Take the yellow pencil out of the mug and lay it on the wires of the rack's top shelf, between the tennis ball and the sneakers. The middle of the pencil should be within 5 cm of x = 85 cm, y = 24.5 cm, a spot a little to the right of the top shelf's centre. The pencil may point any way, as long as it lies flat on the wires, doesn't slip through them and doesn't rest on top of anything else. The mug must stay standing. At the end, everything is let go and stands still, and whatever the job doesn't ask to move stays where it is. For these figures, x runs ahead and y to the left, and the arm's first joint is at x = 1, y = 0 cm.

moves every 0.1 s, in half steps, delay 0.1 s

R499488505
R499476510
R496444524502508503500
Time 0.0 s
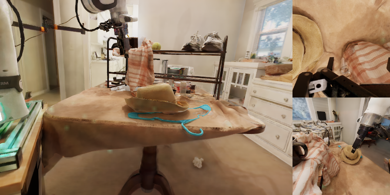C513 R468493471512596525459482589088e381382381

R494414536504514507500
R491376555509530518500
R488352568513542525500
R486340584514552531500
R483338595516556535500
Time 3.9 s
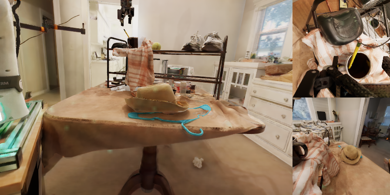C513 R458437542496588547556463574071e402392406

R507562545499504505484
R508552544501504502477
R510542539503504501485
R509528530504502500489
R507516524
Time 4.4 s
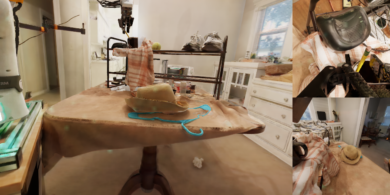C513 R458448547493589545558467574040e406396411

R508506516503502498486
R508500514503502498489
R509498511503502498491
R508498509
R508500509
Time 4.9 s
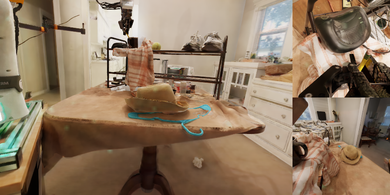C513 R458450548493589545558467574025e406396412

R508500509
R507502507
R506502506
R502500503
hold
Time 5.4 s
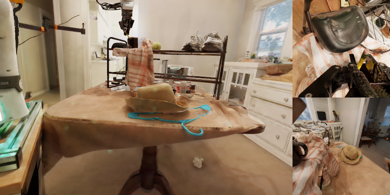C513 R459450549494589546558466573025e407397412

R498496501500500500493
R497492499500500500493
R499494498500500500475
R499496498500500500481
R500500496498500501483
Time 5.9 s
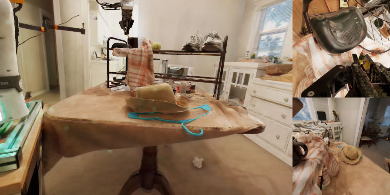C513 R459449550495588547558465573012e407397412

R498500497498500501493
R498500497498500501493
R498500497498500501493
R500500496
R500500496
R498500497
R498500497
R496492498
R495482499
R489458497
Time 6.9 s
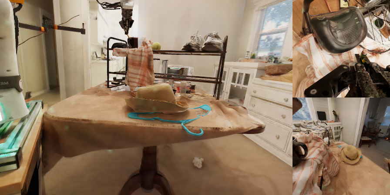C513 R458448550494589546559466573007e406397413

R485438498
R477410497
R471388494
R476382491
R482382490
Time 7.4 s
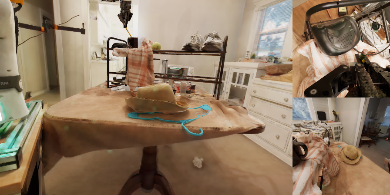C513 R455435550494589546559466573007e406397413

R494408490
R505434492
R509468499
R509490506
R504502510
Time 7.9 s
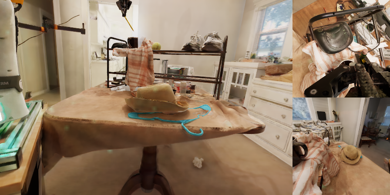C513 R454420547495589546559466573007e405397414

R501504509
R500502507
R499498505
R499498503
hold
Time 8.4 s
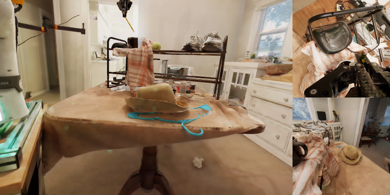C513 R454420548494589546559466573007e406398415

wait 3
R511504495
R523506491
R551514480500492493493
R574518471501482486493
R593522464500468474493
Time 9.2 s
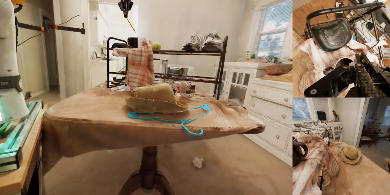C513 R458421547495589546558465574007e407398415

R601524462500456465493
R600524465500448458493
R598524468501444452493
R594524470503444451493
R592528467502442450493
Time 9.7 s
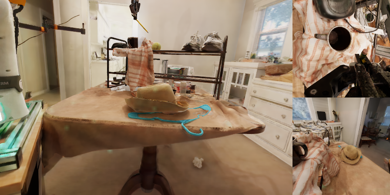C513 R476425540503590544528457586007e411399413

R590532464500442451493
R587534459499442449493
R586534457499442449493
R582534454498442447493
R579536452498442447493
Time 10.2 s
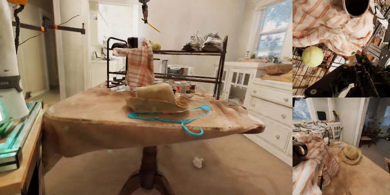C513 R495431535514587548483455588007e414399410

R574536452497442448493
R571540452497442448493
R569542451497442448493
R566546455499442449493
R563550457500442451493
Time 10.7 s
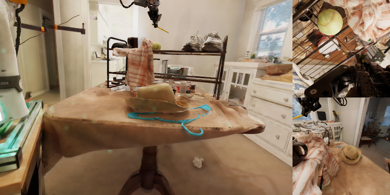C513 R513438529523582552442469575007e418399406

R562554460500442451493
R562558464500442451493
R562570467502446454493
R563578469503452458493
R554580474503466470493
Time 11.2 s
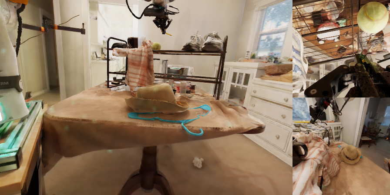C513 R526449522527576560414490550007e423401402

R545576477504478479493
R529556487504488488493
R516538492504494491493
R504514495503496493493
R498500497504496495493
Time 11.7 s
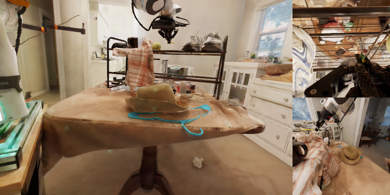C513 R535463519526574562409498541007e430406401

R495492496504496495493
R495492496504498495493
R497492495504498495493
R499492494504498495493
R498496492
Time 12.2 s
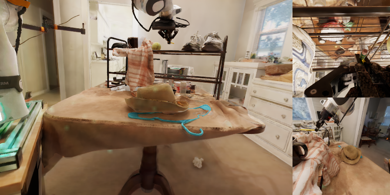C513 R535463520527573563408499540007e430406401

R495500491
R493500493
R492500495
R492496495
R495496496
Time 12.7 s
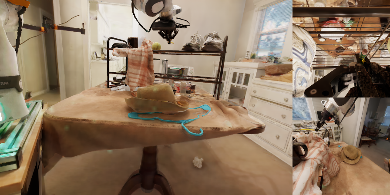C513 R535463519527572564408499539007e430406400

R498496497
hold
hold
hold
hold
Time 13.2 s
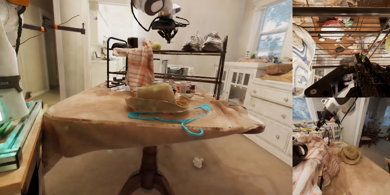C513 R534462518527572564408500539007e429405399

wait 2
R502510503
R504518507
R506536510
R509550515
R512546516
R511546519
R510540517
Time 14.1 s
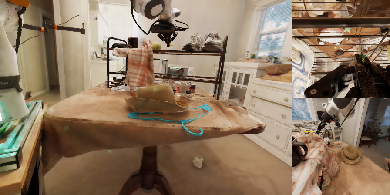C513 R534468518526573564408498540007e430406400

R510536517
R509528515
R508526514
R508524514
R507524515
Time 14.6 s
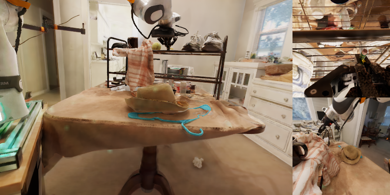C513 R534473519526573564408498540007e432408400

R507522515
R506520513
R506518513
R507514512
R507510512
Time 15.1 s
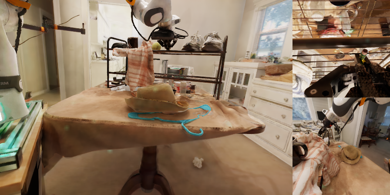C513 R534476519526572564408498540007e433409401

R507508512
R506508513
R506508513
R507506512
R505504509
R506500506
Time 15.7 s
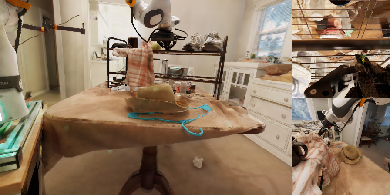C513 R534477520527572564408499540007e433410401

R507500503
R505500501
R505500501
hold
hold
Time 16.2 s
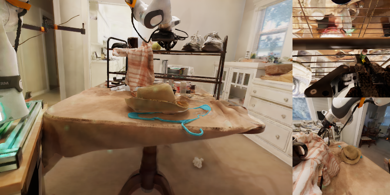C513 R535477521528572564408500540007e434410402

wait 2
R496500498
R496500498
R496500498
R496500498
R496500498500500500518
R496498498500500500518
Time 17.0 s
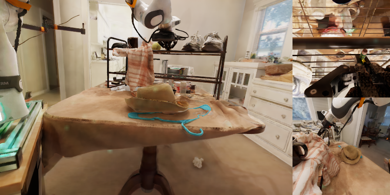C513 R536477521527572564408500539007e434411402

R496498498500500500519
R497496499500500500511
R495488496500500500509
R495480491500500500509
R492460484500500500517
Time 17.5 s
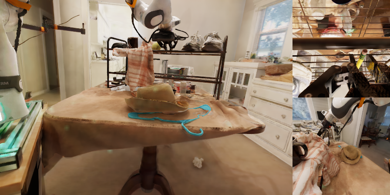C513 R536477521527572564408500539030e434410402

R487440475500500500510
R482414462500500500530
R475396452501502502521
R470392448501502502540
R465396446500502504531
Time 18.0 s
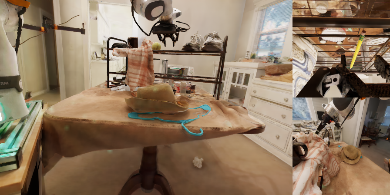C513 R536465518528571564408501539058e430406399

R465422454500502504525
R468446463500502504516
R473474474500502504507
R478492483
R482502490
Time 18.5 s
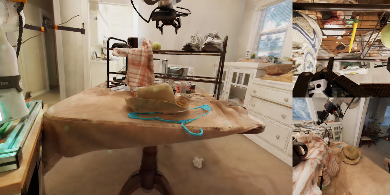C513 R533452512528572564408501539088e424400395

R485502491
R486500492
R488498491
R491496494
R495496496
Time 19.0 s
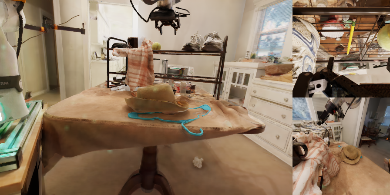C513 R531453511527572564408499539088e423399395

hold
hold
R504500502
R507500503
R507500503
R505500504
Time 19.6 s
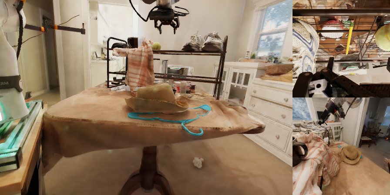C513 R530452510527572564408499540088e422398394

R504500502
R504502502
R504502502
R502502503
R502502503
R502502503
R502502503
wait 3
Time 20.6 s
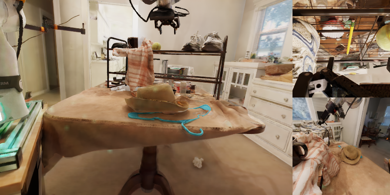C513 R531452510527572564408499540088e422398394

hold
hold
hold
hold
hold
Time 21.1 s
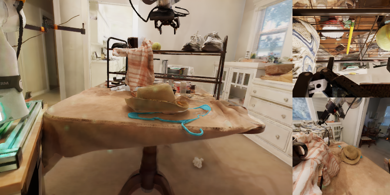C513 R531452510527572564408499540088e422398394

done
